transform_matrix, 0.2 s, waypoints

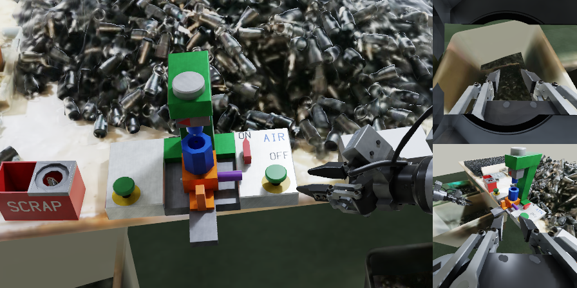R 548 -127 160, 52 70 -48, 80 -60 0, 34. L 491 384 -127, 74 -10 -66, -13 -99 -1, 49. Camera -4 -1 850, 68 0 -73, -8 -99 -7
right matrix: 0.285 0.803 0.523 0.548 0.385 -0.596 0.705 -0.127 0.878 0.000 -0.479 0.160; gripper: 0.034
left matrix: 0.656 -0.133 0.743 0.491 -0.093 -0.991 -0.096 0.384 0.749 -0.006 -0.662 -0.127; gripper: 0.049

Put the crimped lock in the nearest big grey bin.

right matrix: 0.287 0.802 0.525 0.547 0.384 -0.598 0.703 -0.126 0.878 0.000 -0.479 0.160; gripper: 0.033
left matrix: 0.561 -0.135 0.817 0.481 -0.079 -0.991 -0.110 0.380 0.824 -0.003 -0.566 -0.046; gripper: 0.050
